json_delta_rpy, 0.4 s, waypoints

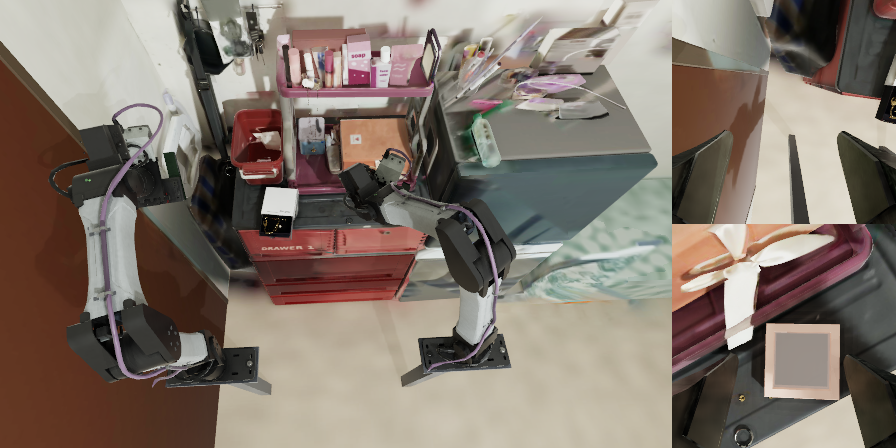R 419 -131 59, 72 -36 -59, -49 -87 -7, 87. L 335 386 233, 62 9 -78, 13 -99 -1, 86. Camera -122 24 923, 47 -3 -88, -5 -100 1

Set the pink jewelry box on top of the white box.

{"right": {"position": {"x": 0.8, "y": 0.2, "z": 0.0}, "rotation": {"roll": 0.0, "pitch": -0.1, "yaw": -0.1}}, "left": {"position": {"x": -7.7, "y": -6.5, "z": 1.3}, "rotation": {"roll": -0.8, "pitch": 0.0, "yaw": -2.1}, "grip": 1.00}}
